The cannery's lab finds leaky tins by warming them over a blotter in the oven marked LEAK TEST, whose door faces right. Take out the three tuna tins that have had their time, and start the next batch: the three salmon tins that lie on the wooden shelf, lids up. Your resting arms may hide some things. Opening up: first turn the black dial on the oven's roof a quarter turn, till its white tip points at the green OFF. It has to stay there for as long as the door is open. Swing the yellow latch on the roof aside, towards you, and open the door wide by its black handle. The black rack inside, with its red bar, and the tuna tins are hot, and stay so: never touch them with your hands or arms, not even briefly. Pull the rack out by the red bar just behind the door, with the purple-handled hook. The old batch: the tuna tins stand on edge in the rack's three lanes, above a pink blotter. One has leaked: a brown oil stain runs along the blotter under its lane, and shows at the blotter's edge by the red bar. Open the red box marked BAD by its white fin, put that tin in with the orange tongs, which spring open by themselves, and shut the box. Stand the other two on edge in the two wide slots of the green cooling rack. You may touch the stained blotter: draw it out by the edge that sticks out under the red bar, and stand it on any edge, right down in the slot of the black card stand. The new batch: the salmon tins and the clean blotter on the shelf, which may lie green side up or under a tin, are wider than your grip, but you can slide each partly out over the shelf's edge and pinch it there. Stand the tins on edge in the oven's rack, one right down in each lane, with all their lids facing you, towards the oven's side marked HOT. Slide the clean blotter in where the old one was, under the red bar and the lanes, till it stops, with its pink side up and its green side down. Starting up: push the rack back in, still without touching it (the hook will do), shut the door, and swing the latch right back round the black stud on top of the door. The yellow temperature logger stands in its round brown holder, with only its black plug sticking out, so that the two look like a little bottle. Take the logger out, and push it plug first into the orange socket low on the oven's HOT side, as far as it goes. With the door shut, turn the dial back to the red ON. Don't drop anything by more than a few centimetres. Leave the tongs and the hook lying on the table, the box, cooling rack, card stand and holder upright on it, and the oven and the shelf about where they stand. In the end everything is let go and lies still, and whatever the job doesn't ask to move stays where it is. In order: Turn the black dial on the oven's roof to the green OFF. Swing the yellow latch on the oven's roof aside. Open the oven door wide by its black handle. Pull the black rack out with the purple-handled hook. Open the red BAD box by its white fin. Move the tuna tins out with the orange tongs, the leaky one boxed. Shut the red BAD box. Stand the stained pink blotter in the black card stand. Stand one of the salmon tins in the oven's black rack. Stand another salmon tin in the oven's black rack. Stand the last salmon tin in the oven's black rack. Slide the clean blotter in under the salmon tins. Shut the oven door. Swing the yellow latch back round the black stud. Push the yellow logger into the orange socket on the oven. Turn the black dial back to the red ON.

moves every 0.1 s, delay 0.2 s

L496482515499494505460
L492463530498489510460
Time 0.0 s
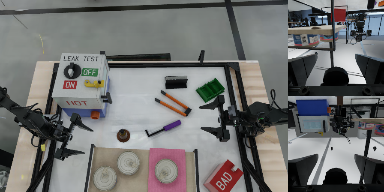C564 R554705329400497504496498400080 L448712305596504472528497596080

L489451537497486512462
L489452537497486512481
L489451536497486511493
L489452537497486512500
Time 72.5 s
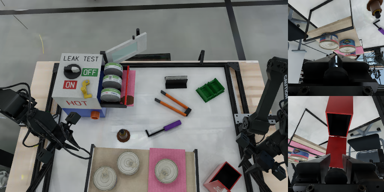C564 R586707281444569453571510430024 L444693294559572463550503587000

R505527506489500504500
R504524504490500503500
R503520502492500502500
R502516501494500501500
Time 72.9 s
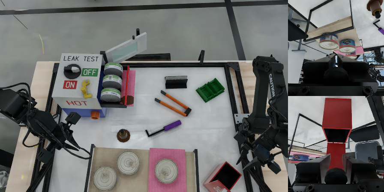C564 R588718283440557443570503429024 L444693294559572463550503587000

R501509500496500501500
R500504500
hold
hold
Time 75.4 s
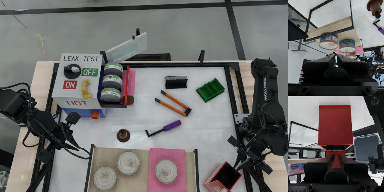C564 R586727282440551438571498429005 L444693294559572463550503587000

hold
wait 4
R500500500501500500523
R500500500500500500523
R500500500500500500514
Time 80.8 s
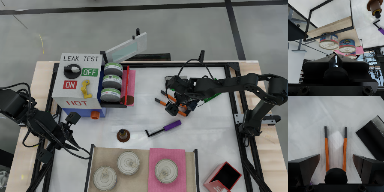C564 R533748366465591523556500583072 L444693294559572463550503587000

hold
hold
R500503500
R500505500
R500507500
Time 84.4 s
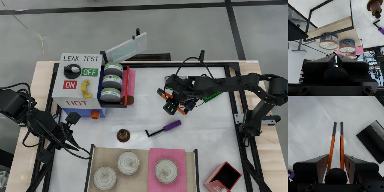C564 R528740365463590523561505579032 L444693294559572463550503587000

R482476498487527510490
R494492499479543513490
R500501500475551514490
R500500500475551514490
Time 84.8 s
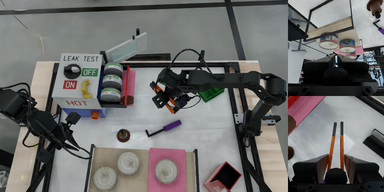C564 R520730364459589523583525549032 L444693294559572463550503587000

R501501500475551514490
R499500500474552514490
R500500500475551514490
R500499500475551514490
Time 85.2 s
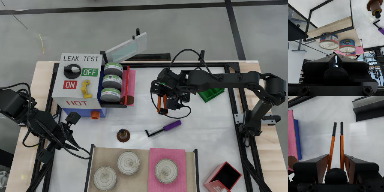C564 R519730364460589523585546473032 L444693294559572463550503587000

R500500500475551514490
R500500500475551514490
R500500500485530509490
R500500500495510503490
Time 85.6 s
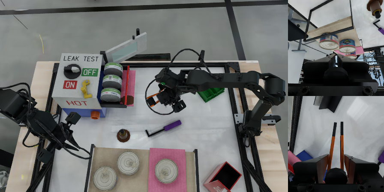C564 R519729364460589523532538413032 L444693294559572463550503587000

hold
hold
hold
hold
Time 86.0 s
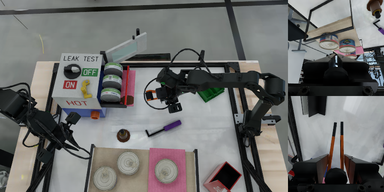C564 R519730365460589523523534409032 L444693294559572463550503587000

R491493500499501504490
R470480499496503512490
R445459498491507523490
R428438496486508533490
R423423492483506538490
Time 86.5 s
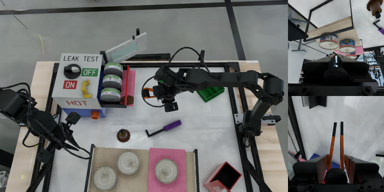C564 R508722364448583521513532406032 L444693294559572463550503587000

R429417488481504537490
R441419486482501533490
R458432487485498526490
R477457491490498516490
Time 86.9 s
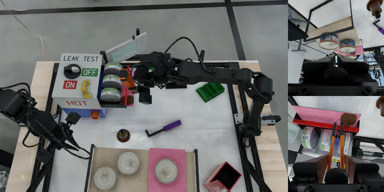C564 R479691360414551510494508401032 L444693294559572463550503587000

R491483496496499506490
R498498499
hold
hold
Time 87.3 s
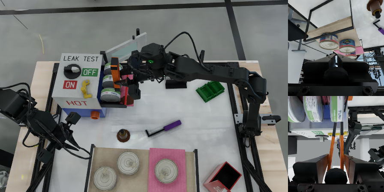C564 R473680358408539504495499400032 L444693294559572463550503587000

hold
R497502500
R495503501
R494501501
R494501500
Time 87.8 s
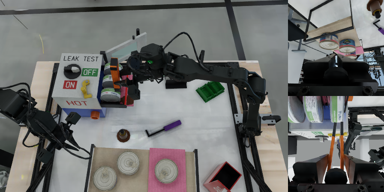C564 R472681358408539504495499400032 L444693294559572463550503587000

R495500500
R495501501
R496500501
R496501500
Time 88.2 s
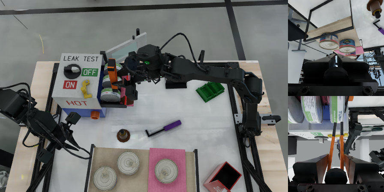C564 R470682358408539504495499400032 L444693294559572463550503587000

R496501500
R495502501
R495501501
R495500501
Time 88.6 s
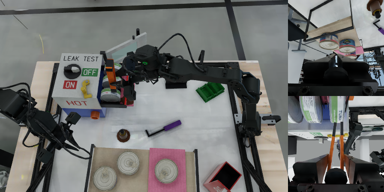C564 R468683358408540504495500400032 L444693294559572463550503587000

R496500500
R496500500
R497501500
R498500500500500501518
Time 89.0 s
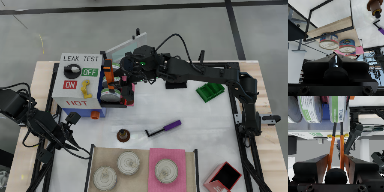C564 R467683359408539504495500400032 L444693294559572463550503587000

R499500501500500501518
R500500501500500500515
hold
hold
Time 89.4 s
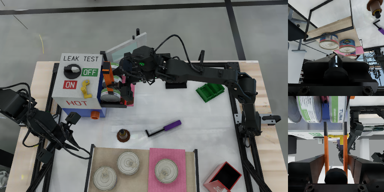C564 R466684359408539504495500400048 L444693294559572463550503587000

hold
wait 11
R498504500500500501500
R497509500
R497511501500500502500
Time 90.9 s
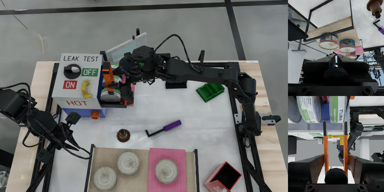C564 R466684359408539504495500400048 L444693294559572463550503587000

R498510501
R498508500
R499507500
R498508500
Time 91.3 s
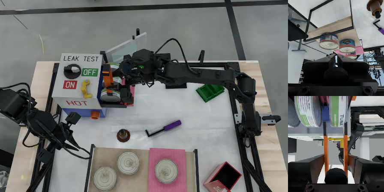C564 R465687359407537504495500400048 L444693294559572463550503587000

R498508500
R499507500
R499507500
R499504500
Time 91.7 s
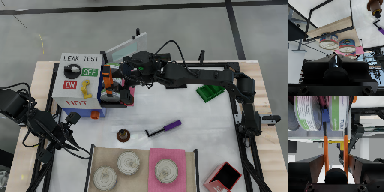C564 R464690359407537504495500400048 L444693294559572463550503587000

R499504500
R499505499
R499505499
R499505500
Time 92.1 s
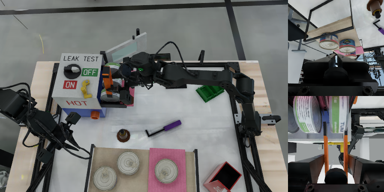C564 R464692359407537504495500400048 L444693294559572463550503587000

R499506501
R498506501
R498506500
R499506500
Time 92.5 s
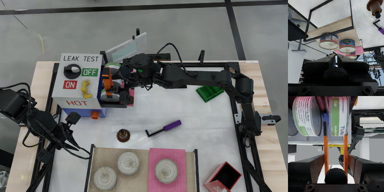C564 R463694359407537504495500400048 L444693294559572463550503587000

R500504500
R500503501500500500460
R500501500500500500460
R500501500499500500460
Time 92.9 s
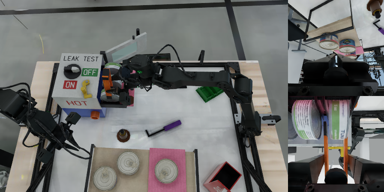C564 R463695359407537504496500400043 L444693294559572463550503587000

R500501500500500500460
R500501500500500500460
hold
hold
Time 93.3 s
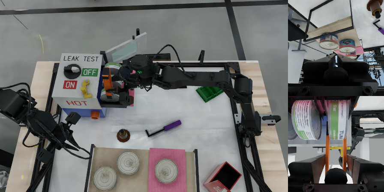C564 R463695359407537504496500400043 L444693294559572463550503587000

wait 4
R509481498
R517463496
R527457488
R533460480
R535468473
R536470473
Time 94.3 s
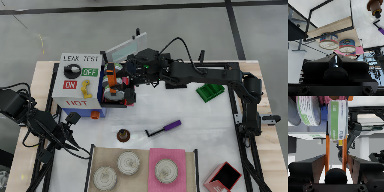C564 R472681355407537504496500400043 L444693294559572463550503587000

R536469474499501500490
R536470474
R536470473
R537469474
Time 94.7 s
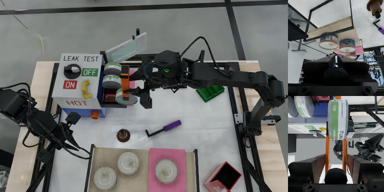C564 R486669344407538504495499400043 L444693294559572463550503587000

R537470473
R536469473
R522480485
R508491495
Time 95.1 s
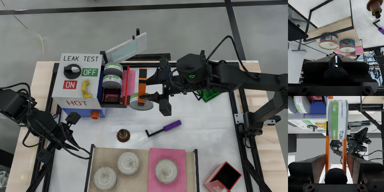C564 R500658333407537504495500400043 L444693294559572463550503587000

R501498501
hold
R501498500
hold
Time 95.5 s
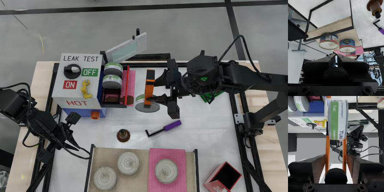C564 R502656332407537504495500400043 L444693294559572463550503587000

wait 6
R502499497500499500490
R507501487500497499490
R515504473499495499490
R524508461499492498490
R532511453499490497490
R541513448499489497490
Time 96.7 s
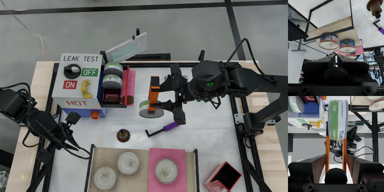C564 R508657322408538498502499400043 L444693294559572463550503587000

R549517447499487497490
R556521449500486497490
R561525454500485497490
R564530460500484496490
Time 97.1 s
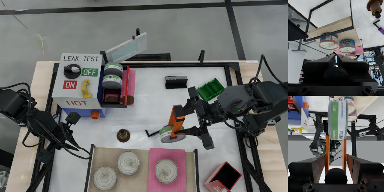C564 R527662301411541481520498402043 L444693294559572463550503587000

R564532468501484496490
R563535475501484497490
R560536482501484498490
R554537489502484498490
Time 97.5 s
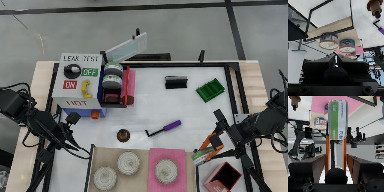C564 R554674287419545462542498409043 L444693294559572463550503587000

R548537493502485499490
R541535496502486499490
R535533499501488499490
R528529501501490499490
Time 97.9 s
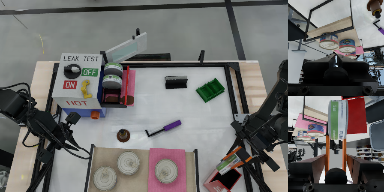C564 R574688283430547446560499420043 L444693294559572463550503587000

R522524500501492500490
R515518500501494500490
R508511501501496500490
R502505501
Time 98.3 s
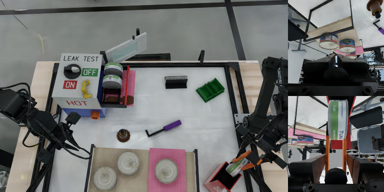C564 R584697283437548439570499428043 L444693294559572463550503587000

hold
hold
hold
hold
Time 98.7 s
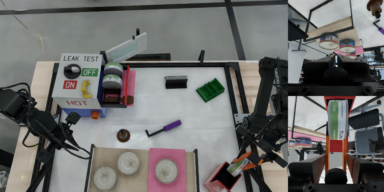C564 R584698284438548438571499429043 L444693294559572463550503587000

hold
R497500495
R493501490
R492500488
R493502489
R492501490
R492501489
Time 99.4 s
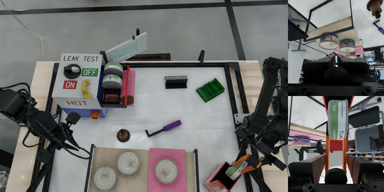C564 R582698280438546437571498429043 L444693294559572463550503587000

R491501488
R493501489
R494506493
R496512495
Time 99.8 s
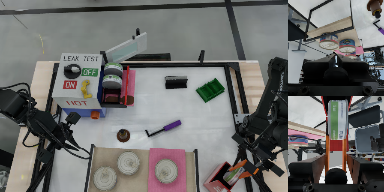C564 R578698276438547437570498429043 L444693294559572463550503587000

R497514495
R498510496
R499510498
R499513499
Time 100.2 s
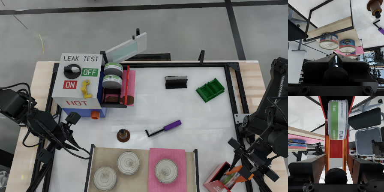C564 R577704273438548438570499429043 L444693294559572463550503587000

R500516500
R500512500
R500512500
R500513500
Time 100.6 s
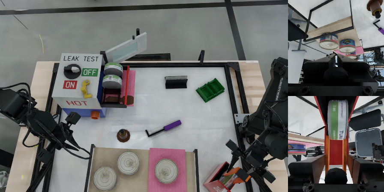C564 R577709273438549438571499429043 L444693294559572463550503587000

R500514500
R500512500
R500511500
R500510500
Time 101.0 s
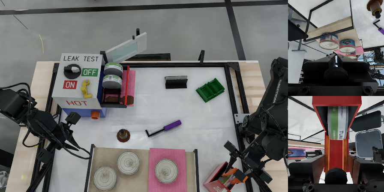C564 R577714273438549438571499429043 L444693294559572463550503587000

R500509500
R500508500
R500507500
R500506499
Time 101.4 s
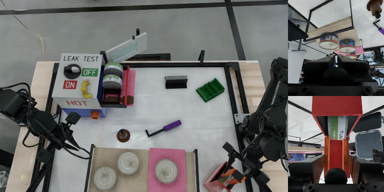C564 R577718273438549438571499429043 L444693294559572463550503587000

R500505500
R500505500
R500506500
R499505500
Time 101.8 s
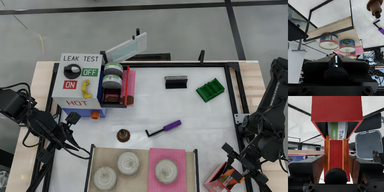C564 R577720273438548438571499429043 L444693294559572463550503587000

R500505500
R500505500
R500506500
R500506500
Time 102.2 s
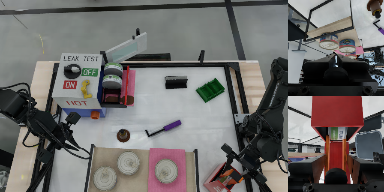C564 R577722273438548438571499429043 L444693294559572463550503587000

R500505500
R500504499
R500505500
R500505500
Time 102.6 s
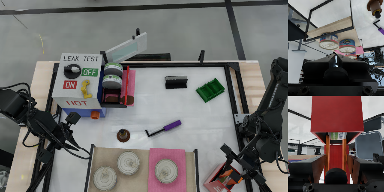C564 R577724273438548438571499429043 L444693294559572463550503587000

R500503500500500501514
R500501500500500501506
R500500500500500500505
hold
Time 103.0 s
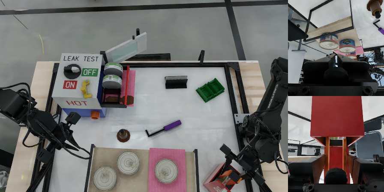C564 R577725273438547437571499429051 L444693294559572463550503587000

hold
hold
hold
hold
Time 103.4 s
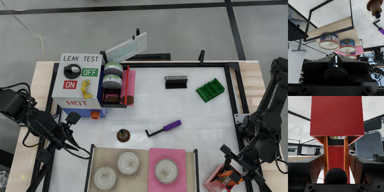C564 R577725273438548438571499429050 L444693294559572463550503587000

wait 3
R500478500
R500456501
R498444503
R496447505
R485456515
R474463525
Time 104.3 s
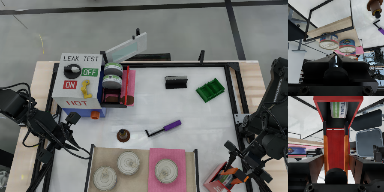C564 R576706274438547438570499429050 L444693294559572463550503587000

R469469529501500500500
R468469530
R468469530501500501500
R467470530
